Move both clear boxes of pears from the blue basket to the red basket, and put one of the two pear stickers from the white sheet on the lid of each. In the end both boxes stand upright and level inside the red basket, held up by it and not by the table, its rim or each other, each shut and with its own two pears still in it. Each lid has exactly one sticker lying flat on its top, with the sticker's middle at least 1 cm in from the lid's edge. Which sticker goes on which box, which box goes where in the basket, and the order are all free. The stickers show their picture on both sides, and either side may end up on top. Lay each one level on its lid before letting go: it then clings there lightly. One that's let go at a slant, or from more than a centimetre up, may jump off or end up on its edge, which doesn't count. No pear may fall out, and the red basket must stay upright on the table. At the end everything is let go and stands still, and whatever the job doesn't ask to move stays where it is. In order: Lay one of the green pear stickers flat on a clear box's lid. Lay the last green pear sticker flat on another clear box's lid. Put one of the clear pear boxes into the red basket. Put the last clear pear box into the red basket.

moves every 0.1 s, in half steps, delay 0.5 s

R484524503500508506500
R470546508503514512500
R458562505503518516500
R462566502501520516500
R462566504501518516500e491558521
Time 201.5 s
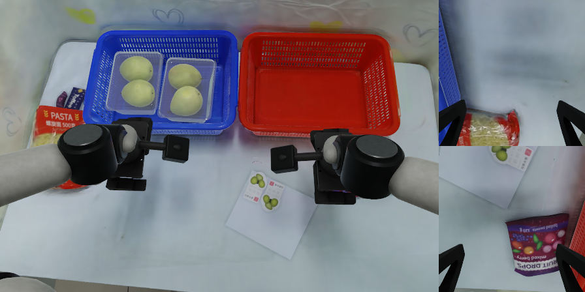C568 R540667303500600499504501600089e593581249 L451666312498600503495503400089e394579260

R476546501501512510500e491530515
R472540506503512510500
R463548512505516514500
R462560502501516514500
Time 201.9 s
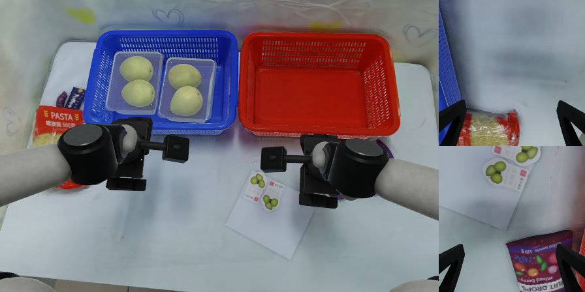C568 R533676304491600502513499599089e593590252 L451666312498600503495503400089e394579260

R478544495498510508500
R480528501500506504500e489524509
R481524511502504504500e487518513
R480522507
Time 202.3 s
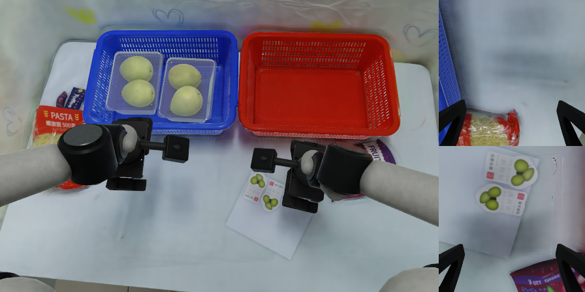C568 R527685305483598505524499597089e592599254 L451666312498600503495503400089e394579260

R482518507502504502500
R486518503
R492516500
R498510506
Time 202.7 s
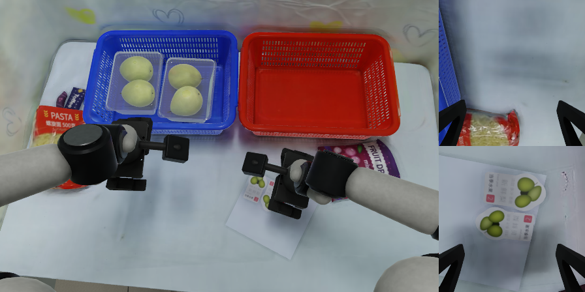C568 R522694304478597506530501595089e590609255 L451666312498600503495503400089e394579260

R498510506
R500510504
R498510504
R500510506
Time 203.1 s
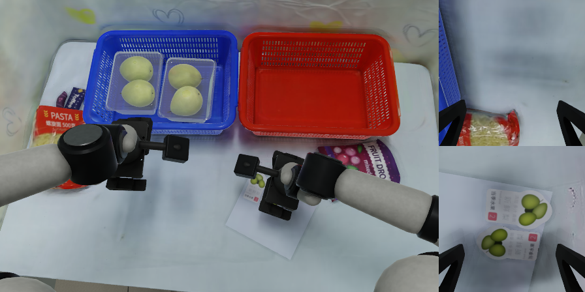C568 R517697305475597506531502595089e588613257 L451666312498600503495503400089e394579260

R502508506
R506504506
R508504505
R508504505
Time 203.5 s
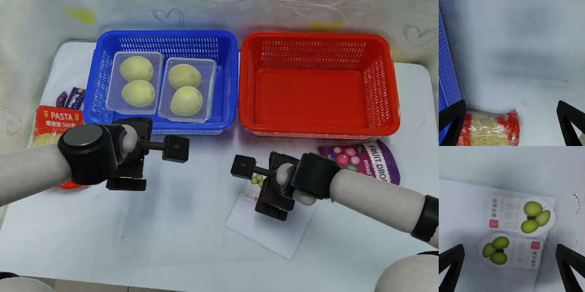C568 R515699305475597506531502595089e586615257 L451666312498600503495503400089e394579260

R508504505
R508502505
R508502505
R506502504
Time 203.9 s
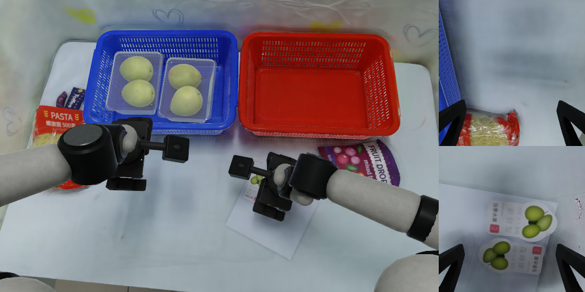C568 R514699305475597506531502595089e586616258 L451666312498600503495503400089e394579260

R506502504
R506502504
R506502504
R506502504
R504502502
R504500502
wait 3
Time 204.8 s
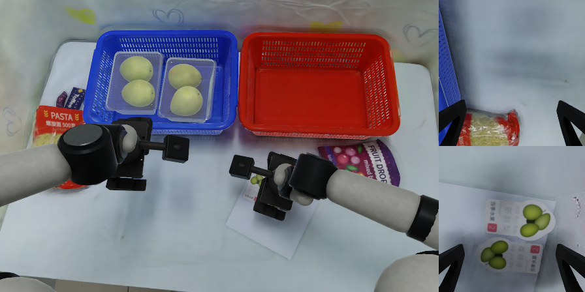C568 R515700305476597507532502595089e586616258 L451666312498600503495503400089e394579260

R506502498
R508508496502502500500
R508512496502504500500
R505514492
R504512498500504502500
R506514500
R504514498
R498510498
R498506500
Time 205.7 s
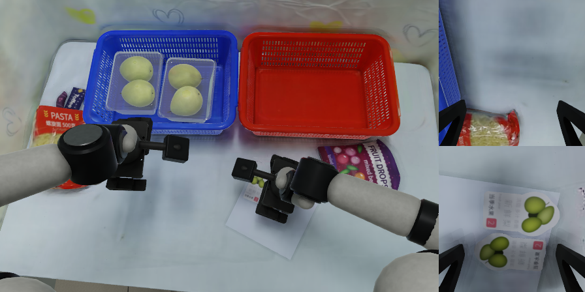C568 R517702304477597507533501594089e586617256 L451666312498600503495503400089e394579260

R500504500
hold
hold
hold
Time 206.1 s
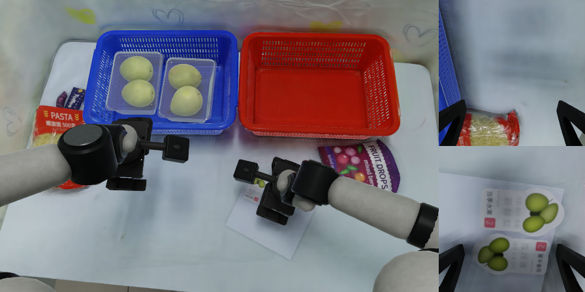C568 R517704304477597508535501594089e586618256 L451666312498600503495503400089e394579260

R500502500500500500495
R500502500500500500495
R502502502500500500495
R502502502500500500495
R502502502500500500495
R502502502500500500495
R502502500500500500495
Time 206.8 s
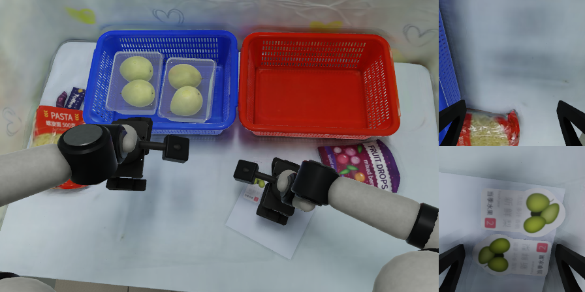C568 R517704304477597508535501594087e586618256 L451666312498600503495503400089e394579260

R502502500500500500495
R502502500500500500495
R502502498500500500495
R500502498498500500495
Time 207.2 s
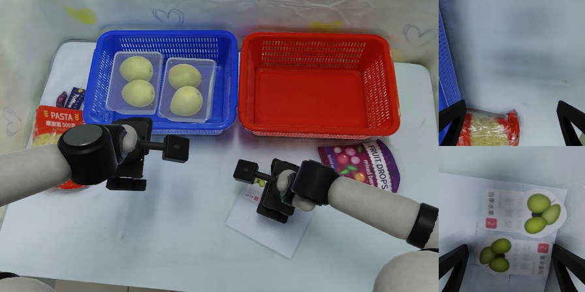C568 R517704304476597508535501594081e586618256 L451666312498600503495503400089e394579260

R500502498498500500495
R502502496498500500495
R502502496498500500495
R500502496498500500495
